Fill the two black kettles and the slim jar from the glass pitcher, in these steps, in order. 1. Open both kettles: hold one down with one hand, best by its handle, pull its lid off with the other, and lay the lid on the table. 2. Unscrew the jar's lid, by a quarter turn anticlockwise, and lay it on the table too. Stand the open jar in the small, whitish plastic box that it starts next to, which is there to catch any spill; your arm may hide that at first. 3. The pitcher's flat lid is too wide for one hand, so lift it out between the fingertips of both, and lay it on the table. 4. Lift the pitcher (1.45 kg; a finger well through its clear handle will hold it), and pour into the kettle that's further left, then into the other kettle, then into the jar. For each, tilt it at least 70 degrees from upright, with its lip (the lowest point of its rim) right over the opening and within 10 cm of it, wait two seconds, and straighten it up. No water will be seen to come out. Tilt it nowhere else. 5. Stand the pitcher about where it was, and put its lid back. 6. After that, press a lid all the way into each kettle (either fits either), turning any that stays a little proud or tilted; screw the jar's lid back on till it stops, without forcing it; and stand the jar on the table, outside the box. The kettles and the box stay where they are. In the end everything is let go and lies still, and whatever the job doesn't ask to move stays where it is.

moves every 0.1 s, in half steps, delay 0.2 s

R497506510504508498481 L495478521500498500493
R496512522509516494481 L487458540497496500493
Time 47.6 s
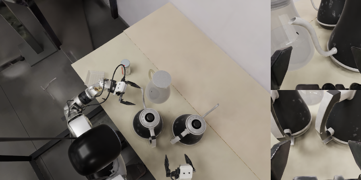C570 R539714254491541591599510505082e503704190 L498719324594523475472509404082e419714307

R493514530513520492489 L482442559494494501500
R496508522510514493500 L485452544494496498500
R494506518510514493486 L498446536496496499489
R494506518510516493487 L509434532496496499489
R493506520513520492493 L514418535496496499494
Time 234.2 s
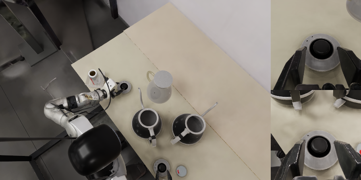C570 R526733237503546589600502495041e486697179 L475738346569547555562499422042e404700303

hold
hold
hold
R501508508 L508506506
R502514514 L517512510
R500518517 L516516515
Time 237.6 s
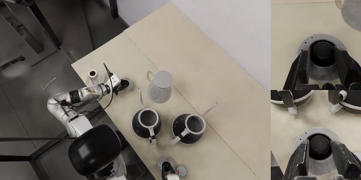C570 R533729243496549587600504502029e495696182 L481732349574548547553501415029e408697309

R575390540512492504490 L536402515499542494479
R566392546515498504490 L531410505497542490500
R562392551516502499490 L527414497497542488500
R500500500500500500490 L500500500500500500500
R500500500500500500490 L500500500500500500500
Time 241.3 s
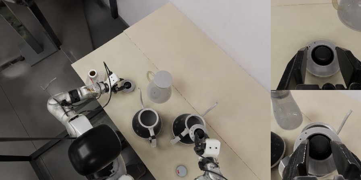C570 R561690275502544590600502497029e526684208 L481735350577546544550498413037e407699308

R506508502 L499506494
R504506501 L500504493
R503506502 L500504493
R502504501 L500504493
L500504493
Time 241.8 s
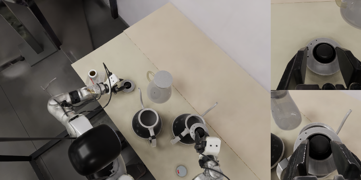C570 R561690276503545589600502496029e526684209 L480736350576546546552499415037e407700307

L501502496
hold
hold
hold
L509510502
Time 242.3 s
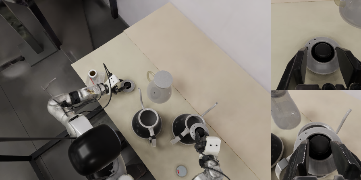C570 R562691276503545589600502496029e527684209 L480737349576546545551499414037e407701307

L516518505
L520522507
L509520504
L505518504
L503518502
L505516504
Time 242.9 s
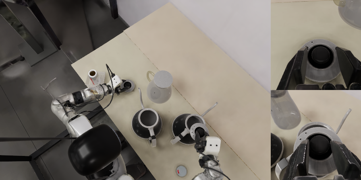C570 R562691276503545589600502496029e527684209 L483739350577546545551499414037e410703308

L503518502
L503516502
L502514501
L502506501
hold
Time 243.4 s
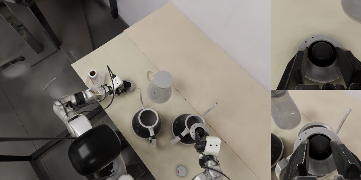C570 R562691276503545589600502496029e527684209 L484743350576546546552499414037e411706308

L500504500499502502463
L500504500499502502463
L501504498499502502472
L498504499499500502472
L498502499499500502472
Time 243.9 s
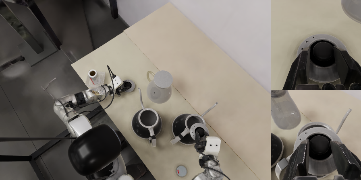C570 R562691276503545589600502496029e527684209 L484743350576546546551499414029e411706308

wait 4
L500480500
L500458500
L506430502499514494490
L520404507502528487490
L524396511502538484490
L524396511502542484490
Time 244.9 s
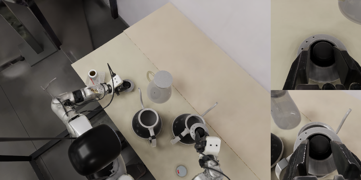C570 R562691276503545589600502496029e527684209 L484738349577549540546500411029e410701310

L520396513502542484490
L522394511503542482490
L520396503503542482490
L517402497503544482490
L514410488500544483490
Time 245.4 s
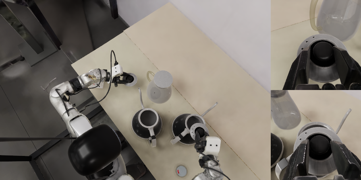C570 R562691276503545589600502496029e527684209 L489719350589544511514498401029e412690316

L512418484499544482490
L508432476496544485490
L506434472498544486490
L505446466498544489490
L503452462498544489490
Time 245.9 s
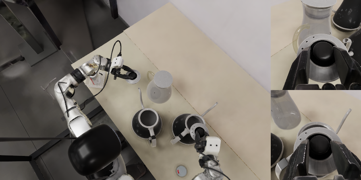C570 R562691276503545589600502496029e527684209 L493702345592533478478496403029e419685321

L506462452500538493490
L507470440502530497490
L511482428506518505490
L515482419509510504490
L517480423509506502490
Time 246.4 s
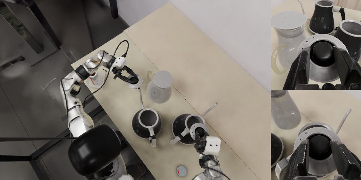C570 R562691276503545589600502496029e527684209 L495695334582531452451495413029e423684323

L519476420510504500490
L521480421510502500490
L519482424510502500490
L516478447506502495490
L513482460505502496490
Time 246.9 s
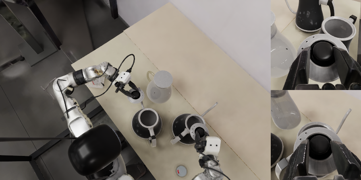C570 R562691276503545589600502496029e527684209 L497697316577542451449495414029e419678321

L513486465505500496490
L513486465504500498490e506494502
L510488470
L509490477501500498490
L507494483
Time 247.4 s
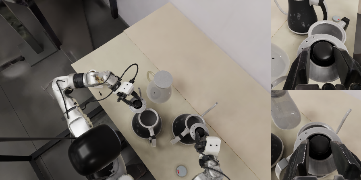C570 R562691276503545589600502496029e527684209 L499696306575546452447498415029e420676321

L509490484
L508490486498498496490
L511486486
L510486487501498496490
L509488494
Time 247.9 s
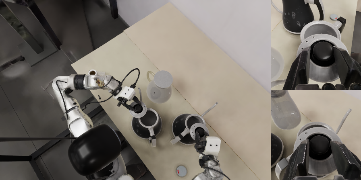C570 R562691276503545589600502496029e527684209 L499698302573549452447497415029e420675321

L508488499
L508484503498500493490
L508484503498500493490
L508484503500498493490
L508482506500498493490
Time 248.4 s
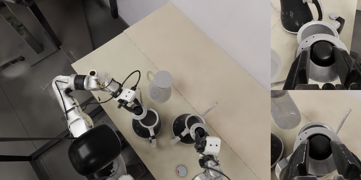C570 R562691276503545589600502496029e527684209 L499698300572550453447497415029e421673321

L506486505499498494490
L505488504
L502496501
hold
hold
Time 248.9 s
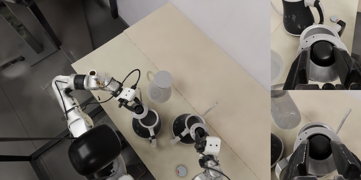C570 R562691276503545589600502496029e527684210 L500696301574548453448498415029e421673321

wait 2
R499504514 L514502491
R501508528 L529506481
R503512537 L535522473
R505516534 L531546475495498514490
R505516534 L530538480500498510490
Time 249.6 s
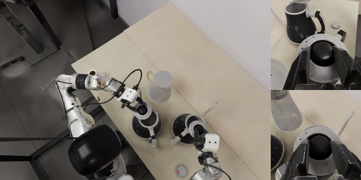C570 R561691279502545589600502497029e527685212 L505692298577544453446502416029e425675323

R505516534 L531532481501498508490
R505520521 L522532491502498507490
R504524508 L510534497504498505490
R503524502 L503534502
R502526501 L501530498
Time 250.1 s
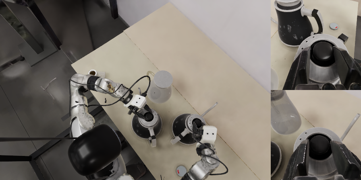C570 R561695286502545589600503496029e528686217 L511699294574546452447497415029e435683327

R502524501498502499490 L500526497502502501490
R500524500 L500524497
R498524499496500502490 L500520497503502502490
R497524500 L498522496504502505490
R498522499495500504490 L498518496
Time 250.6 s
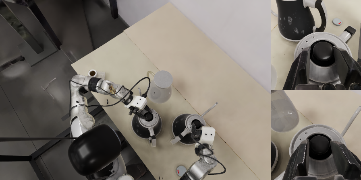C570 R562700286504546589600503495029e528689216 L511704295575547453449496414029e435685327

R497522498495502504490 L495516496
R498522496494502505514 L494516498504502505514
R498520496495502504507 L494516498504502505508
R498520496495500504505 L494516498502502504505
R498520496495502504500 L496514499
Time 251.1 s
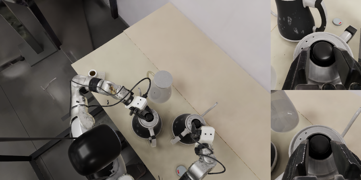C570 R562700287503545589600502495034e528689217 L511705294574547453448496415034e435686327

R498520496494502505500 L496514499
R498518496495502504500 L494512501502500507500
R498518496495500504500 L496510499
R498506496 L496502499500500503500
R498494496498500503500 L497492498
